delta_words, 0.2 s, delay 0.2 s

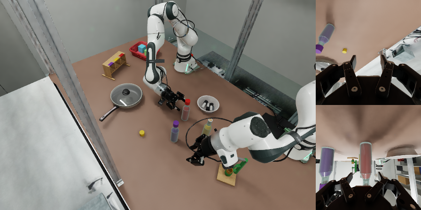R 179 982 823, 77 25 -59, 61 0 79, 88. L 146 783 376, -49 86 15, -31 -1 -95, 59. Camera 1100, 0 76 65, 100 0 0

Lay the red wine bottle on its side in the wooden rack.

R away 2 tipaway 0 close 1 L right 6 up 3 near 11 ccw 2 close 1
